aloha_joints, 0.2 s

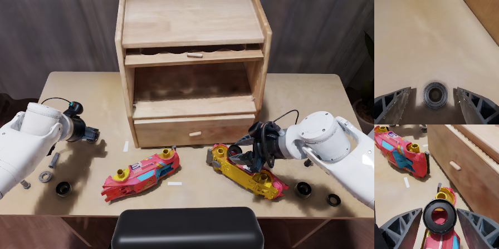R joints -69 -22 56 -110 37 32 42, 407 -156 143, 28 64 -71, 92 -40 0, 45. L joints 50 -37 -38 -76 -57 47 -9, 548 311 46, 49 -18 -85, -35 -94 0, 58. Camera -4 2 853, 58 -2 -81, -2 -100 1
[0.876, -0.647, -0.670, -1.322, -0.990, 0.819, -0.149, 0.67, -1.213, -0.392, 0.977, -1.919, 0.647, 0.564, 0.739, 0.52]

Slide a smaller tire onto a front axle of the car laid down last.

[0.847, -0.641, -0.600, -1.303, -1.028, 0.779, -0.137, 0.65, -1.208, -0.400, 0.973, -1.914, 0.644, 0.571, 0.738, 0.00]
